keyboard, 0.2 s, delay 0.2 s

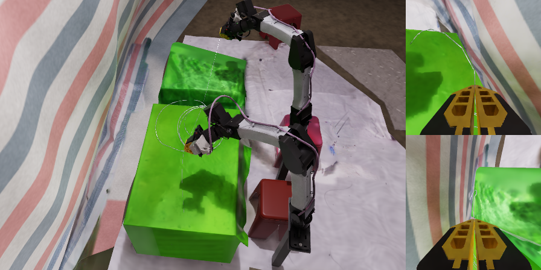R 91 934 1315, -68 61 40, 69 72 7, 0. L -61 1012 703, -84 50 -21, -54 -70 47, 0. Camera 1192, 0 80 61, 100 0 0

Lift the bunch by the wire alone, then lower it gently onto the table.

R> d2 f26 w9 k2 e1 l2 x1 L> f20 w3 i1 q1 l3 x1
